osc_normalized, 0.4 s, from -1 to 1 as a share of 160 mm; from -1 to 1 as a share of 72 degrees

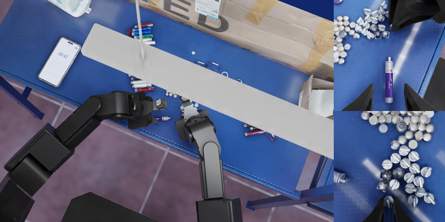R 519 -59 20, 30 30 -91, 71 -70 0, 11. L 483 40 59, 26 -51 -82, -89 -45 0, 35. Camera 207 -108 1387, 22 9 -97, 40 -92 1

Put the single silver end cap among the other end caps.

[0.000, -0.002, -0.004, -0.001, -0.004, 0.000, 0.53, 0.001, 0.001, -0.001, 0.000, 0.001, 0.002, 0.30]
